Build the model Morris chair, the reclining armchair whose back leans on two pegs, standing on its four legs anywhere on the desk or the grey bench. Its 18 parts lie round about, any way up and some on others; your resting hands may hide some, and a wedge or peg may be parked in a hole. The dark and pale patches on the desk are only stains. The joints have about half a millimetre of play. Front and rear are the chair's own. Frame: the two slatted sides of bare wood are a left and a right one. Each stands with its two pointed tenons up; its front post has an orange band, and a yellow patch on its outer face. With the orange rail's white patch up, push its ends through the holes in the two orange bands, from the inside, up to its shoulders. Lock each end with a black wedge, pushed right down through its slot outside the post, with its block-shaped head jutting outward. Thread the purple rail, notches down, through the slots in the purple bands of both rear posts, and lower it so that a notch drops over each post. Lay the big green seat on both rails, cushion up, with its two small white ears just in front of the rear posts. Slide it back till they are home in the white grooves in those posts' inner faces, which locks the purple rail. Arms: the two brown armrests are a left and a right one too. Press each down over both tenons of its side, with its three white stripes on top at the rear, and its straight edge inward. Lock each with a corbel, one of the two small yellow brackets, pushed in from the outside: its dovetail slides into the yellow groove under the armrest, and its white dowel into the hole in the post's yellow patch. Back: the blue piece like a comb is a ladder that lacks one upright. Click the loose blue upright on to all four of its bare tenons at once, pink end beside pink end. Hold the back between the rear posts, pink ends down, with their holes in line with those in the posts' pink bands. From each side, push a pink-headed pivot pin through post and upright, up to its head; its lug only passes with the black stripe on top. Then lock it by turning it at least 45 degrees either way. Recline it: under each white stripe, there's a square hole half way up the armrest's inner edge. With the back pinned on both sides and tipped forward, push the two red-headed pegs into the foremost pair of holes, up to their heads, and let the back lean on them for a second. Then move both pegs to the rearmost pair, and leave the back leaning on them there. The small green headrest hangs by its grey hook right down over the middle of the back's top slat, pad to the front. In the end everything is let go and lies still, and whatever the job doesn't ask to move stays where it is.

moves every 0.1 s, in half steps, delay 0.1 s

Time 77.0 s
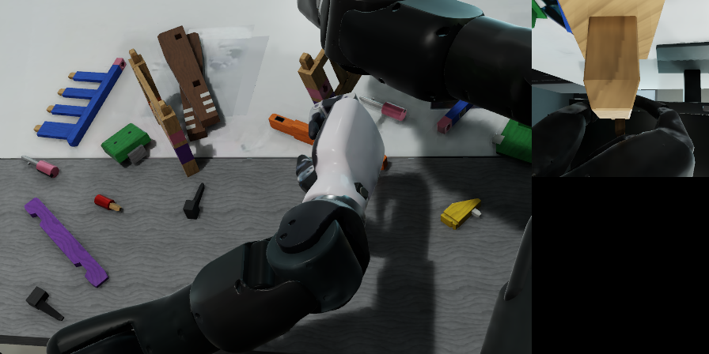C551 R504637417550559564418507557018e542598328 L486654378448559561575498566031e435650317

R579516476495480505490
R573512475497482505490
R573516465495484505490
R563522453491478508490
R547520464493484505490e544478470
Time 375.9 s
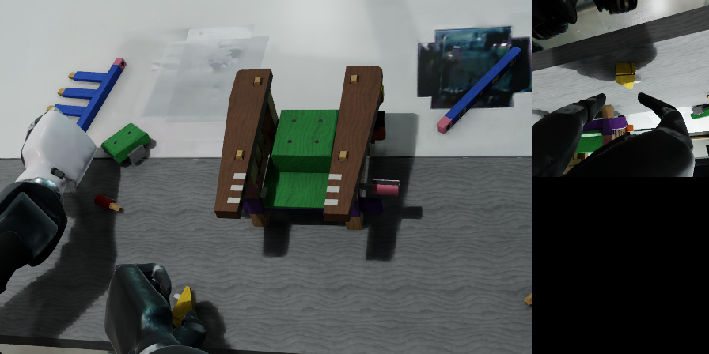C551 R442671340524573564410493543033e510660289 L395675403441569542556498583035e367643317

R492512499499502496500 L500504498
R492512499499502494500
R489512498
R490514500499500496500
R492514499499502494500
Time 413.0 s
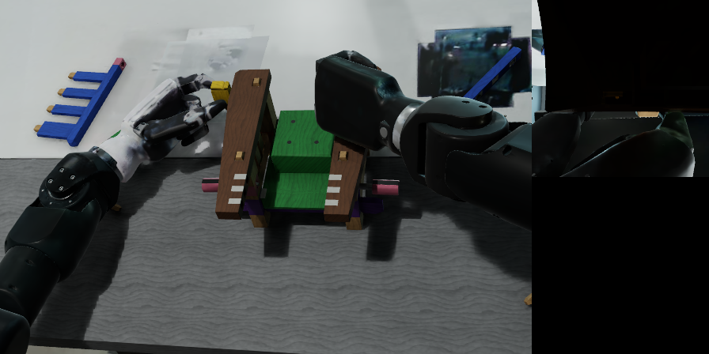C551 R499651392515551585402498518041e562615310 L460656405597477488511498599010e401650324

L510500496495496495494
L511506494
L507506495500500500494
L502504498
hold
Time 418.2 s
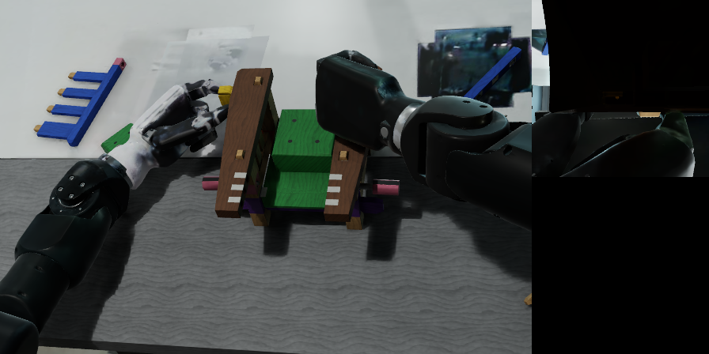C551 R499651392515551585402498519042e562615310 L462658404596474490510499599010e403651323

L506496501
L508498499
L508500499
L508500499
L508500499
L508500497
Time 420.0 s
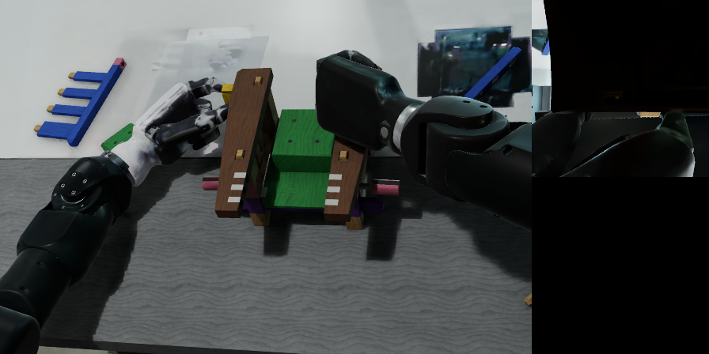C551 R499651392515551585402498519042e562615310 L464657404596475489511499599010e404650324

L508500499498502502494
L510502498498498502494
L510502498
L510498496500498498494
L511500496497500496494
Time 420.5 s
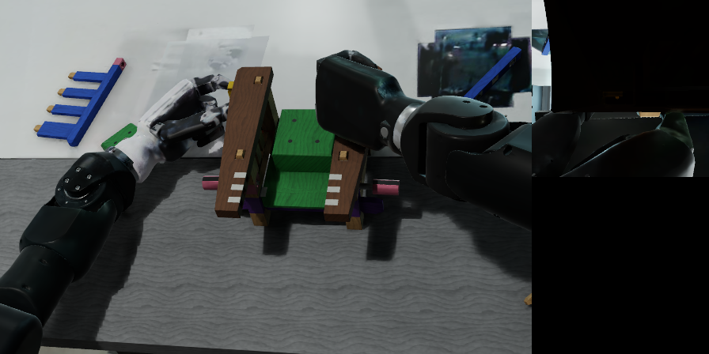C551 R499651392515551585402498519042e562615310 L465657404596476489511499599010e404650325

L515500495497504496494
L513500496498504500494
L513502494
L515504493
L517504491500500500494
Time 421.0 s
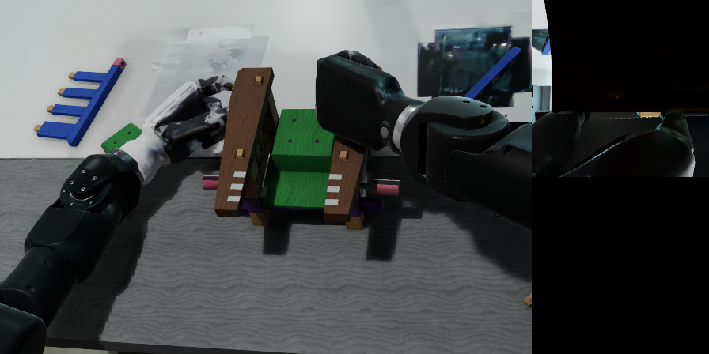C551 R499651392515551585402498519042e562615310 L467657404596475489511500599010e405651324

L519502491e519508491
L517498493
L515498493
L513500492
L513502492
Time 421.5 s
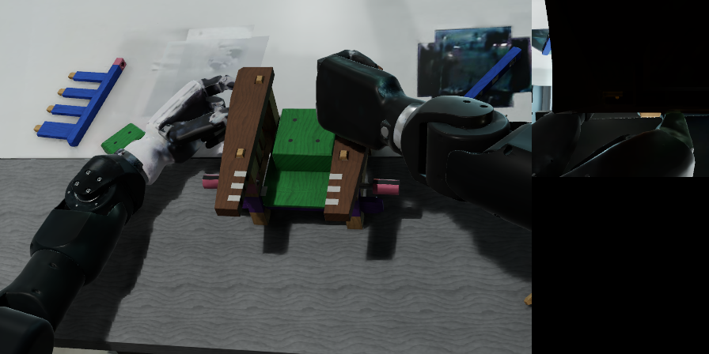C551 R499651392515551585402498519042e562615310 L468657404597476490510500600010e407651323

L513500492
L513500492
L513500492
L513500492
L513500492
L506500497
R500500500 L500502500500500500494
R500500500500500500522 L500502498498500500523
R500500500500500500522 L502502498498500500523
R500500500500500500515 L502500500500500500513
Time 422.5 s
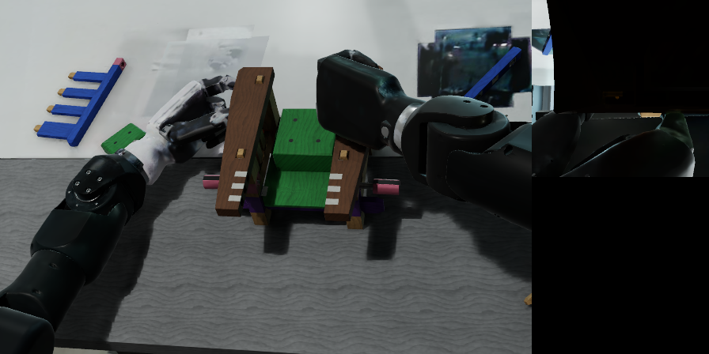C551 R499651392515551585402498519046e562615310 L469657404596476490510500599017e407651323

R504500501500500500505 L496502503500500500505
R504500501 L494502503
R504500501 L492502503
R504500501 L494500503
R504488489500502498500 L476504504500500502500
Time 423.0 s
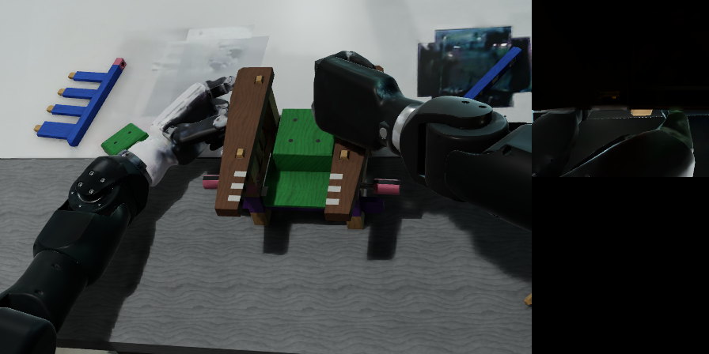C551 R499651392514551585402498518053e562615310 L469657403596476490511501599023e407651323

R504476477498504498500 L458506505502500502500
R510468486496506501500 L456502505507500507500
R519462505494508501500 L464496502510502512500
R531458525494512501473 L475488498513502514500
R537456538494516499473 L481490497513502516500
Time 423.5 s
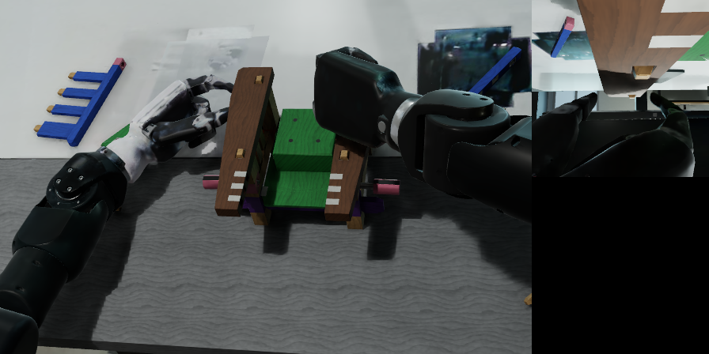C551 R500647389518556581403499522048e564612310 L463657404597482487513496599023e402651324

R543456547490520502489e494448525 L483492497513504516505
R543454551489522504500e491442528 L481490497515504518505
R552462556486524502500 L481486497518504519500
R558478555483528505500 L481482495518504519500
R554508545483528507500 L479482495518504521500
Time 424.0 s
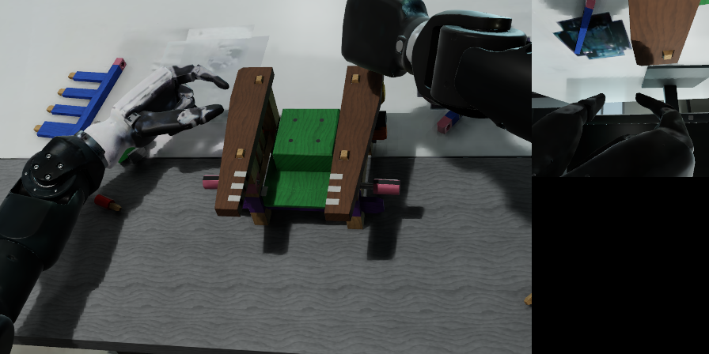C551 R512640400530567568409500541030e562603315 L460653402598498481518484597025e396649325

R543532535483524509500 L477480496520506523500
R526536522487516508500e482494515 L481484497515504518500
R521546515489514508500e484500513 L483486497515504516500
R525554516491516508500 L485486494515504518500
R525562516489516508500 L483484495518504519500
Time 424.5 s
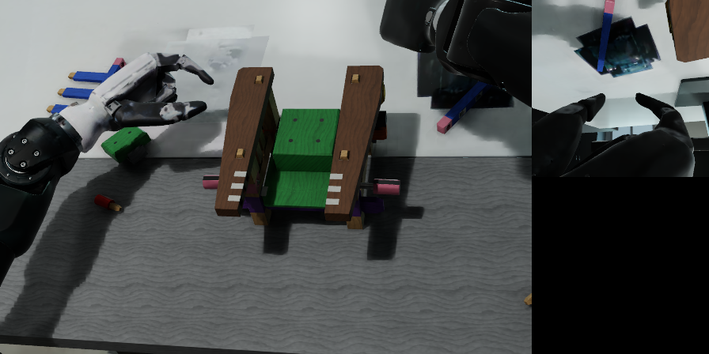C551 R522648407536577553418500557030e558602318 L456650401596517479525474593025e390647325

R520572509487516508500 L481480495518504521500
R517578503487514508500 L479480495520506523500
R508566499489510508500 L484480499517506517500
R508566497489508508500 L484478499518504519500
R508564499491508508500 L483478495520506521500
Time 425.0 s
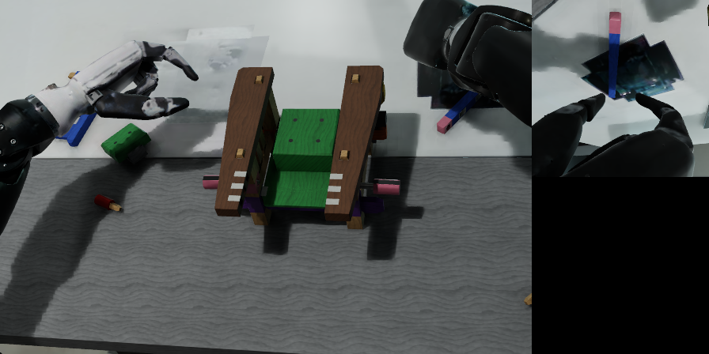C551 R527662410537583542425499566030e553608320 L452646399591536479534466588025e383644326

R506554497493508505500 L485478496517504515500
R501548496493506505500e481510507 L484480499517504517500
R499542496495504505500e481506509 L485480496518506519500
R506530501496504501500 L485478496517506517500
R501512504 L485478496517504517500
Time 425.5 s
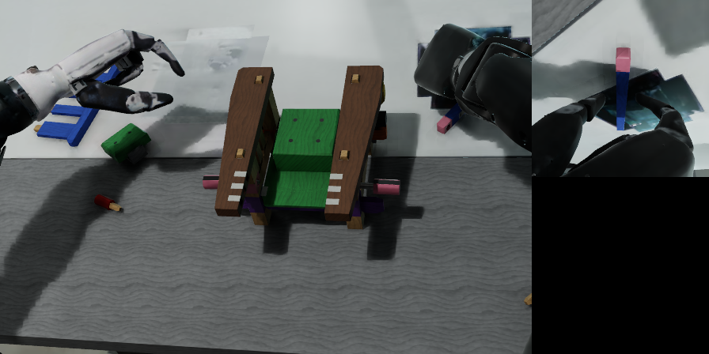C551 R530674409536587535429501571030e548613321 L448642398583553481544460580025e378640327

R496504503 L487484496515504516500
R494500501 L487484498513504514500
L488488500510502512500e477476506
L490486500512502512500e477476506
L488484500512504512500
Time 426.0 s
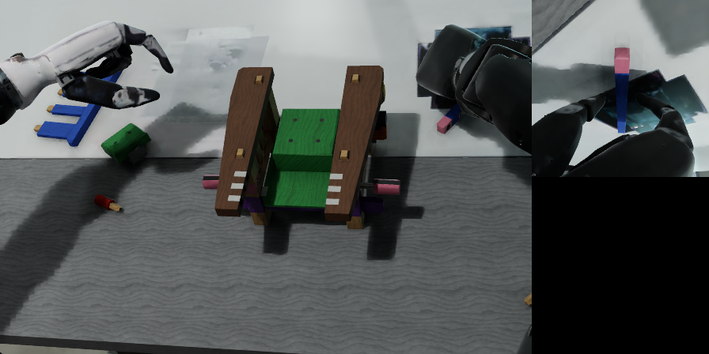C551 R530675409536587534430500571030e547613322 L446639397575564485552457574025e373636328

L490484500512502510500
L494490501507502507500
L498496500
hold
hold
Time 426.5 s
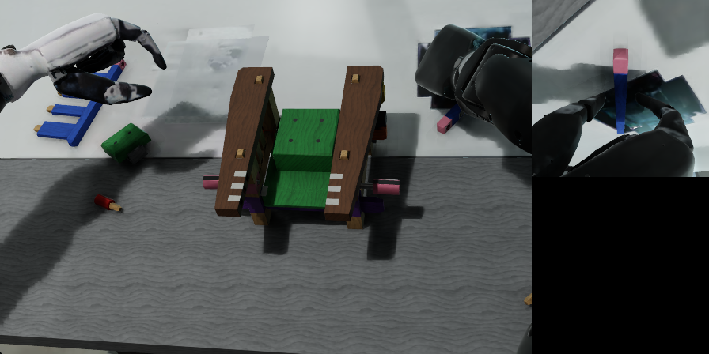C551 R529675409535587534430500571030e547613322 L444637397571569488555456571025e371634329

hold
R505508503
R507514507
R507516507
R503514504
R503512504
R505514503
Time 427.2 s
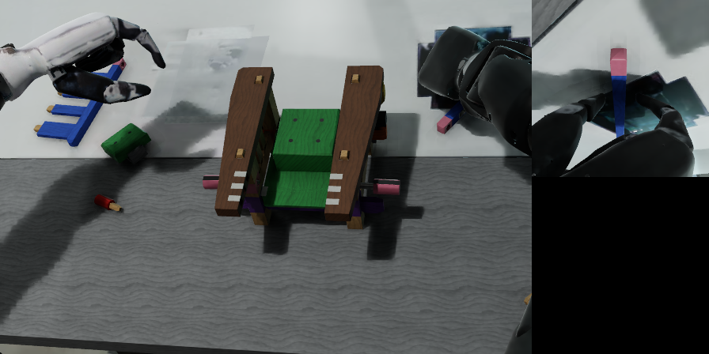C551 R530677411534588534430499572030e544614323 L444637397571569488555456571025e371633329

R507512503
R502510502500500498485
R500512498500500498485
R499510496500498498481
R504506497500498498486e500494502
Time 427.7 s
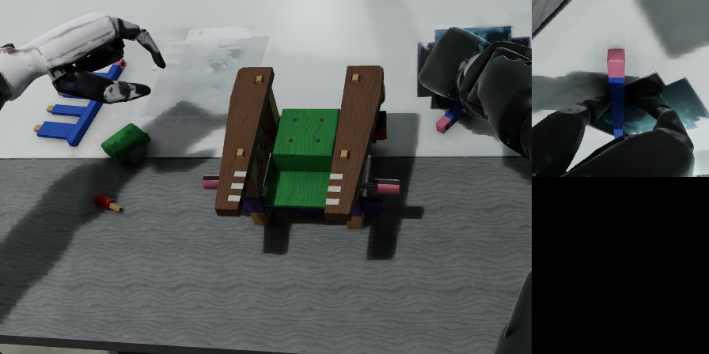C551 R530679412534588535430498572014e541615324 L444637397571569488555456571025e371633329

R506506497500500498493
R508504497499500496493
R508506497499500496493
R508506497
R506506497
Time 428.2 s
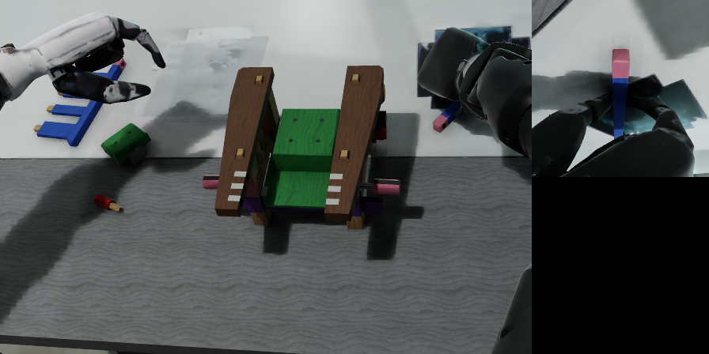C551 R530679412533587536429498571011e541614324 L444637397571569488555456571025e371633329

R506504497
R503504495
R504504497
R502506498
R500504498
R502502498
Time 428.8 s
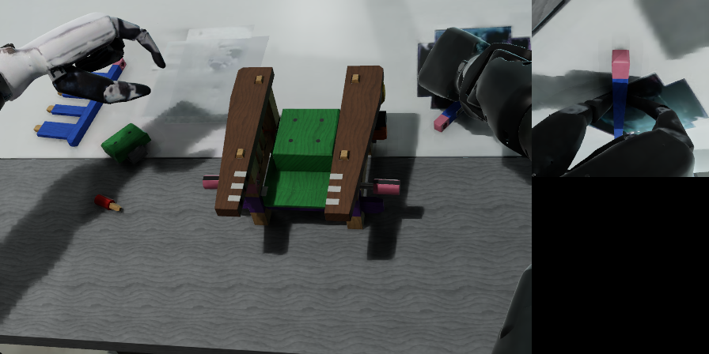C551 R530679412534587536429499571011e541614324 L444637397571569488555456571025e371633329

R502502498
R500504498
R500504498
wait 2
R497474496499502504493 L506494497505500505500
R495446495499502508493 L511488496512500510500
R487422498503502518493 L515482493515502514500
R485406505508504523493 L517482491515502514500
R485404509510504523493 L515484491514502512500
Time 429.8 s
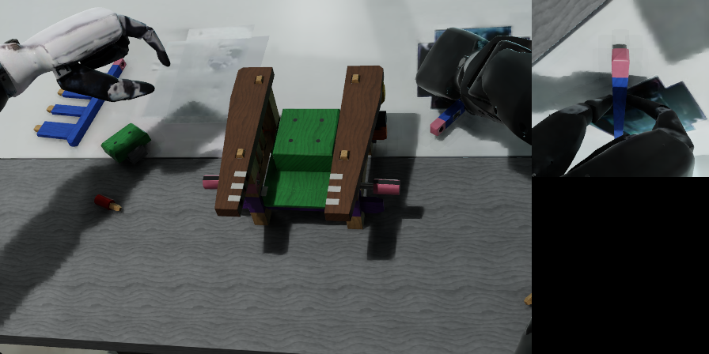C551 R528674408529591531430498572011e548611322 L446635396566575492559455567026e371632330

R483406507508506523493 L515484491514502512500
R480404503506508525493 L515484493515500514500e494480511
R478402504506508525493 L517482491516502513500e496478511
R478400504504508524493 L519480491517502515500
R476402502502510524493 L521480490517502515500
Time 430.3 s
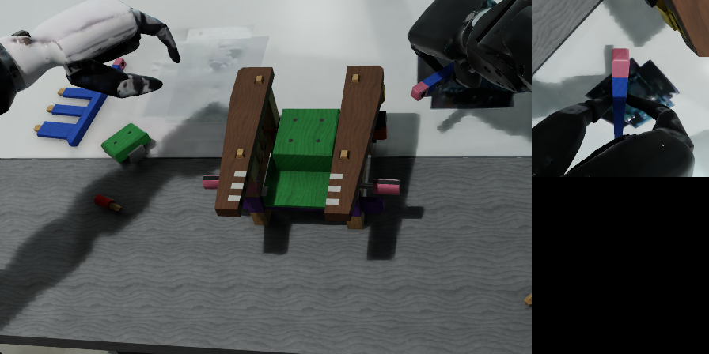C551 R524657405512595529437485576011e557605319 L450632394556583501565455560026e370629332

R476406504504508524493 L521482490516504513500
R474406502502508526493 L521482490516502513500
R474406500498510527493 L523482490519502515500
R476418504499508520493 L520482488516504513500
R474416502498508523493 L522482488517502515500
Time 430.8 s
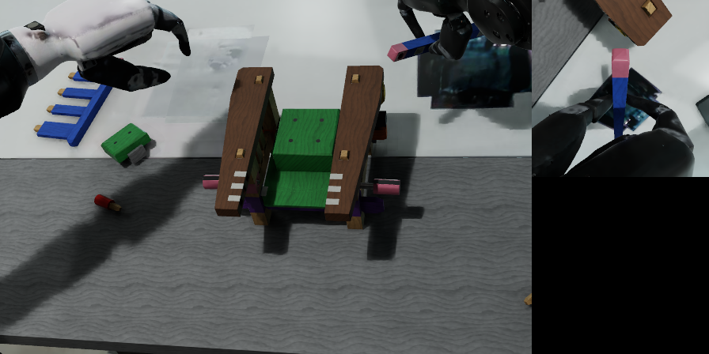C551 R518641403494597522447478582011e561599317 L454629392544589513573456553026e372626335

R467414498491512530493 L524482488521502519500
R478430504499508518493 L522484488514504510500
R476436504497506519493 L522486488514504510500
R469436495488508526493 L523486490519502517500
R465430498487510531493 L531484482522504521500
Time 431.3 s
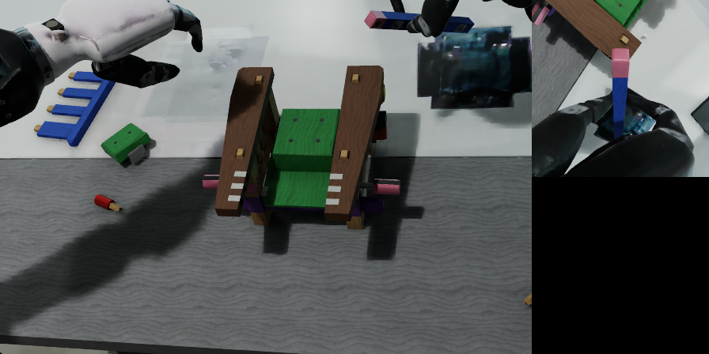C551 R512630400476596512458479588011e561596318 L457626390532591526579459546026e374623338

R467434499485510531493 L533480482524504520500
R469444497483508529493 L533482482523504518500
R467450498482508527493 L533486482523506518500
R467456498482506527493 L531490482524506520500
R467460498480506528493 L531490482524504520500e539498514
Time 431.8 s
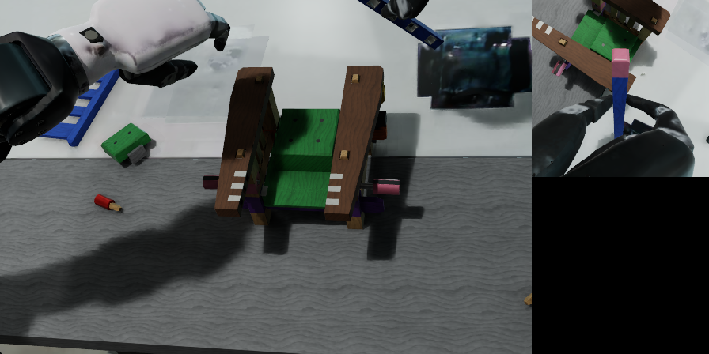C551 R507621397454589496469488594011e559594319 L463623387515589544587467536026e381619342

R469468499478506528493 L533492482522506521500e543502513
R469472499478506528493 L537496479522506521500
R469476499478506526493 L533498480524506520500
R471480497478506526493 L535500478522506521500
R471482497478506526493 L533502480522506521500
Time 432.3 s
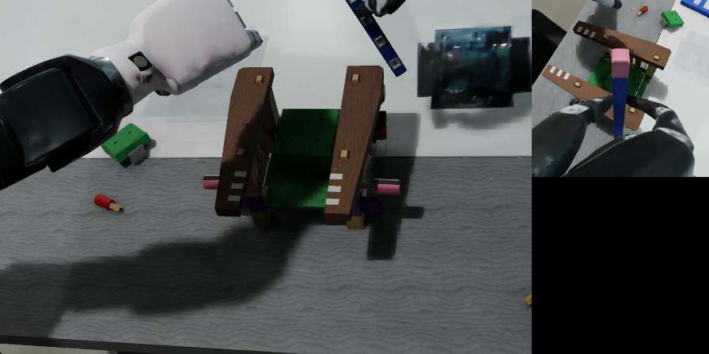C551 R501618395435573480475504597011e555595322 L469622384500579561593478529026e389618346

R473484498478504526493 L533502482524506520500
R475490498478504526493 L533504482524506520500
R475490498478504524493 L533506480522506521500e539484512
R477492498478502524493 L533508480522504521500e540484509
R477492498480502524493 L531508482524504520500
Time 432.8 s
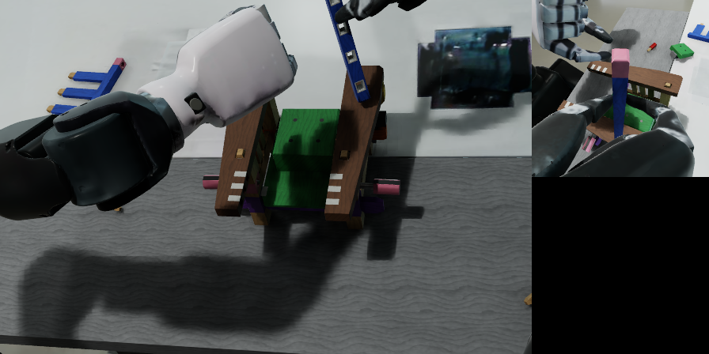C551 R496618393421552468475519595011e552598324 L476624381488564575597491523026e398616348

R477494498479504522493 L531512482522506521500
R477494498479502522493 L530516483520504521500
R478492500481502521493 L530514485522504521500
R480492501485502519493e491494506 L533516482522504521500
R484492499488502514493e497490505 L531518482522504521500
